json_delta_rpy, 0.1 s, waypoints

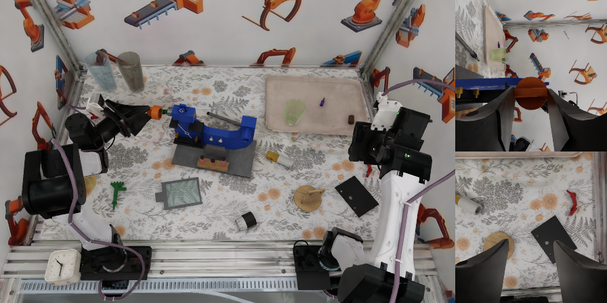R 240 -373 231, 70 -6 -71, -8 -100 1, 54. L 386 230 200, 75 -66 2, -2 1 100, 37. Camera -172 7 954, 49 -2 -87, -1 -100 2

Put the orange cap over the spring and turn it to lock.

{"right": {"position": {"x": 0.8, "y": 1.0, "z": 0.7}, "rotation": {"roll": 0.3, "pitch": 0.0, "yaw": -0.2}}, "left": {"position": {"x": 8.9, "y": -0.3, "z": 0.1}, "rotation": {"roll": -0.3, "pitch": 0.8, "yaw": 1.8}, "grip": 0.00}}
